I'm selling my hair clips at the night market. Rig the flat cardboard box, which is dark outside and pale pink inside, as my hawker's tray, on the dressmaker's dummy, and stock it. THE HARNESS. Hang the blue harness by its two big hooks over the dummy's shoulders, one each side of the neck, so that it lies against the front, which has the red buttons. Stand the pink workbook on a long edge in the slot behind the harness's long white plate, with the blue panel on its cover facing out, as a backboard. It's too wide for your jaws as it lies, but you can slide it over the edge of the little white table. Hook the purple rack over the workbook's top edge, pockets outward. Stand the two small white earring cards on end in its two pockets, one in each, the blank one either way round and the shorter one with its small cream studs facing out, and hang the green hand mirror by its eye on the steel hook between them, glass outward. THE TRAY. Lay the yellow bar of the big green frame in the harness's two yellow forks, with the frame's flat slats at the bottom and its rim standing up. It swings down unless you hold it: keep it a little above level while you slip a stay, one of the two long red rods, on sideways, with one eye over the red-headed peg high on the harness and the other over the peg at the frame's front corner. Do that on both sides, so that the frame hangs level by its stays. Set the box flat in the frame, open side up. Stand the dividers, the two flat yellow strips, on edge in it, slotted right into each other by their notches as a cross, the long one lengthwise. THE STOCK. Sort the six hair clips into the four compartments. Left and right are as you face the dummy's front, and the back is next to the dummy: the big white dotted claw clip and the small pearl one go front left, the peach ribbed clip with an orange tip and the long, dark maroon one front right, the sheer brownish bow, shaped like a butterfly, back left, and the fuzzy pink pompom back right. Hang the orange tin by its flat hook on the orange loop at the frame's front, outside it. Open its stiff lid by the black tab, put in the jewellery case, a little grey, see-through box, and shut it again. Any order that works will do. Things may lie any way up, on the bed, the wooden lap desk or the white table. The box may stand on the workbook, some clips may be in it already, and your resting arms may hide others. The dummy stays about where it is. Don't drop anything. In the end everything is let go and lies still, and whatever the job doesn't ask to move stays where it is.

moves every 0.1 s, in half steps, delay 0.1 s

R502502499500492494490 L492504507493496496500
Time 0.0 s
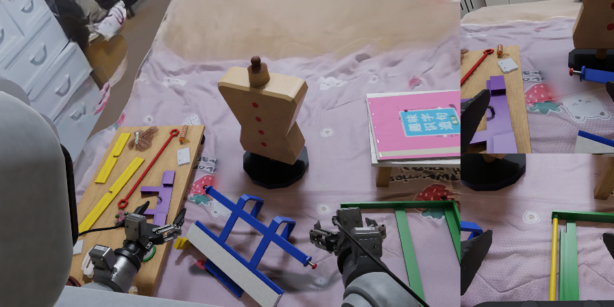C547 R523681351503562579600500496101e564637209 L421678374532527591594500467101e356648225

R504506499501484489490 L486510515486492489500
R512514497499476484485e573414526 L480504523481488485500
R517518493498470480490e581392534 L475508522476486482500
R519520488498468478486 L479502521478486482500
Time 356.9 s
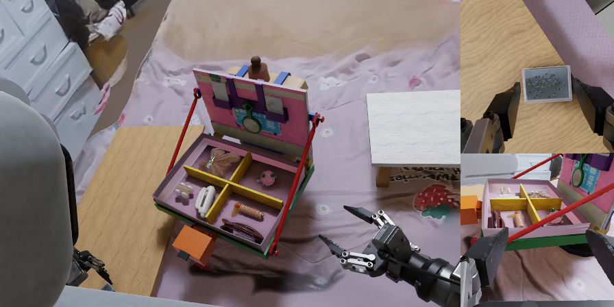C547 R515654335435520573573488567075e566616194 L374701329520596482434499425047e369538333

L500500500500500500460
L499500498500500500460
L501500498500500500460
L502476499
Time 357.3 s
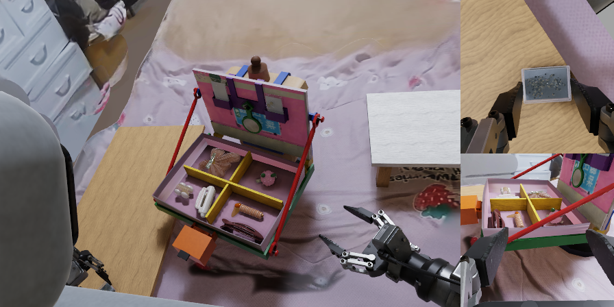C547 R515654335435520573573488567075e566616194 L374701330520596482435499424044e369538332

L502452499
L498444501
L497446497e497452453
L499468496e490472467
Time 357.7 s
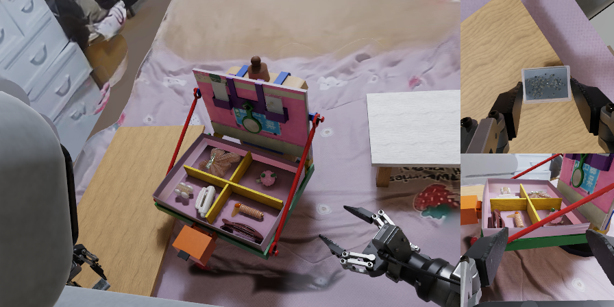C547 R515654335435520573573488567075e566616194 L374692330519596481434499425044e371532328

L504488499
L501498496
hold
hold
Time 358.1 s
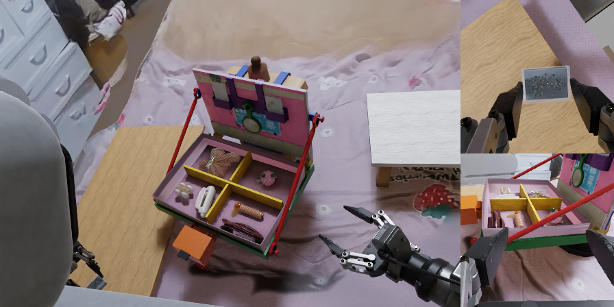C547 R515654335435520573573488567075e566616193 L374690330520596482434499425044e370528325

R483484499507500494495
R466470498515498487495
R442452494523496481490
R433448493526498476493
R424448491527496477485
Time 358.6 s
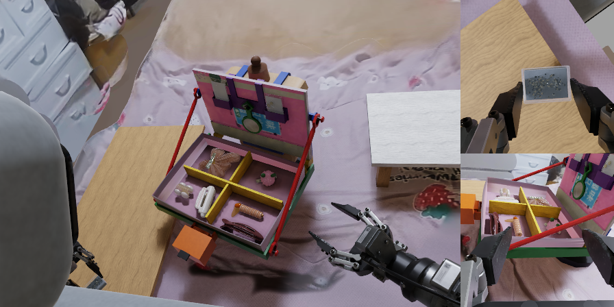C547 R508649335438519576570472565068e563617191 L374690330520596482435499424044e370528325

R424454491529494477488
R452472493517496487492
R452476493517498489492
R442482494525498478494
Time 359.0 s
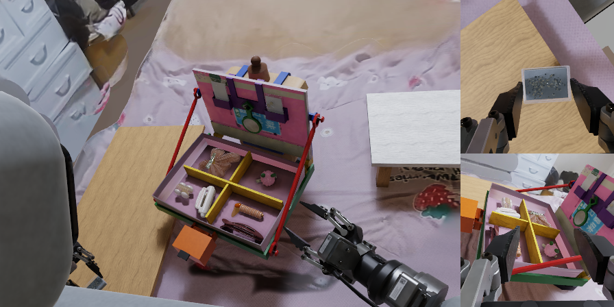C547 R496642334440516578563449559053e559620188 L374690329520596482435499424044e370528325

R422480490527494477490
R422484492527494477493
R424496491527496477485
R427502492527496477488
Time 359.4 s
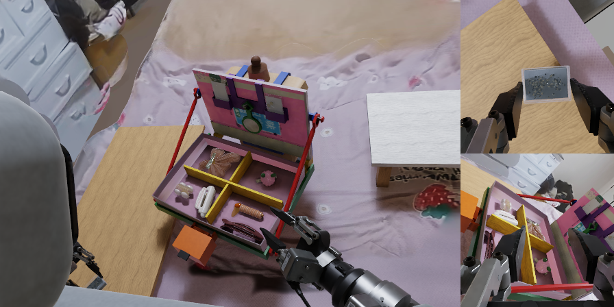C547 R482641333440512579549427548040e556625188 L374690329520596482435499424044e370528325

R427512492527496479486
R429518492527496479492
R454514493514498490495
R459520495514498490500
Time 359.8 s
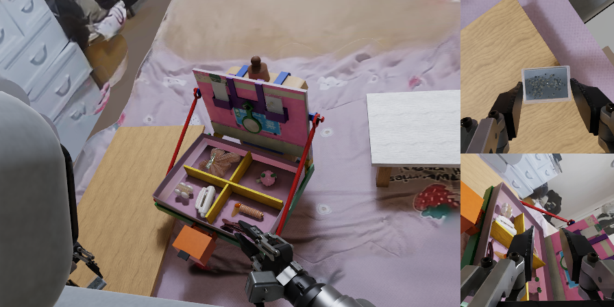C547 R471644332440508580537414536027e551632189 L374689329520596482435499424044e370528325

R449532496522498481500e478532509
R457528494515498487500e484526509
R459532495513498488500
R453542497518498484500
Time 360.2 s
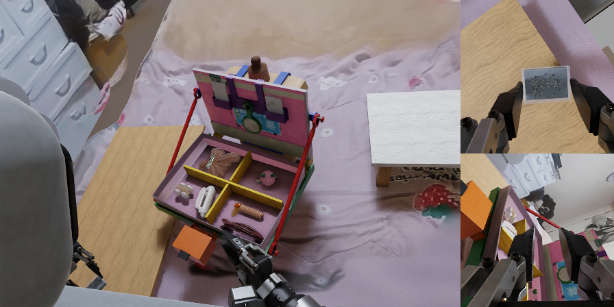C547 R462650331440505580526407525026e547637189 L374689329520596482435499424044e370528325

R455542497515498487500
R457546496515498487500
R455550497518498484500
R455556495516498483500
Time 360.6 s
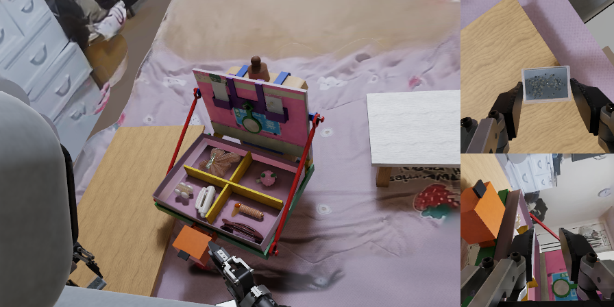C547 R452660330440501580513401510026e540643191 L374689329520596482435499424044e370528325

R457556496514498485500
R462552497513498488500
R470546496509498489500e493520519
R476536497508498491500e499516517
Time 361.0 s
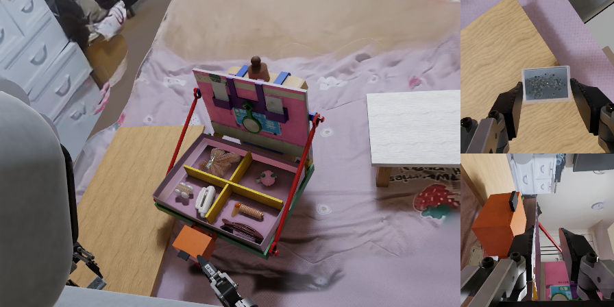C547 R445670329439499579503400501026e536648193 L374689329520596482435499424044e370528325

R483522499505498494500
R487520500503500497500
R487518500505500496500
R487520500505500496500
